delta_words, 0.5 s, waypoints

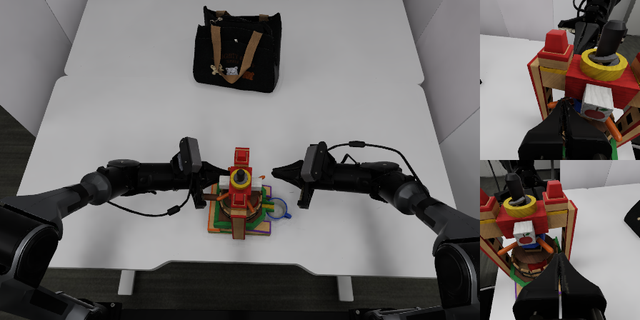R 87 669 300, -87 42 25, 28 0 96, 0. L -31 684 301, 89 41 20, 21 0 -98, 0. Camera 848, 0 90 45, 100 0 0

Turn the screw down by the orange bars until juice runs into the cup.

R right 0 tipaway 0 L right 1 up 1 away 4 ccw 1
